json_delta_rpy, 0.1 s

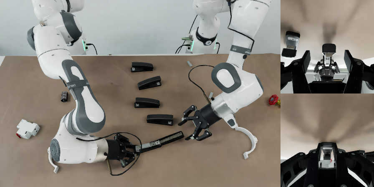R 705 -29 15, -21 73 -65, -96 -28 0, 29. L 644 172 55, 19 -68 -71, 96 29 -2, 67. Camera 1038 -34 891, -58 3 -81, 3 100 2

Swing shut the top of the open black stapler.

{"right": {"grip": 0.00}, "left": {"position": {"x": 0.0, "y": 0.1, "z": -3.1}, "rotation": {"roll": 0.1, "pitch": -0.1, "yaw": 0.0}}}
